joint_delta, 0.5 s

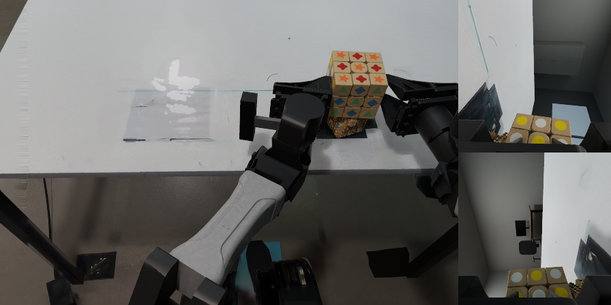R joints -7 122 85 31 -15 90, 622 -245 120, 99 13 -9, -9 1 -100, 38. L joints -33 148 130 10 -20 -93, 631 -139 111, 97 -22 -12, 12 -1 99, 37. Camera 110 48 629, 59 0 -81, -2 -100 -1

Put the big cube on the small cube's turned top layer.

R480500504495530503536 L521508505491467492537
